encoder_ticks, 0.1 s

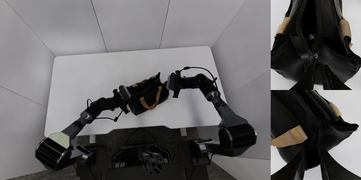R joints 3 88 -57 42 47 -100, 333 -156 194, 29 55 -78, 95 -21 21, 20. L joints -32 82 -44 -52 24 74, 271 56 167, 32 -60 -73, -90 -44 -3, 12. Camera 10 29 991, 36 -1 -93, -6 -100 -1
2085,3050,1394,2528,2582,913,20,1680,2987,1547,1462,2316,2894,12

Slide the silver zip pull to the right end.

2086,3056,1392,2522,2592,903,0,1726,2973,1410,1708,2476,2697,54
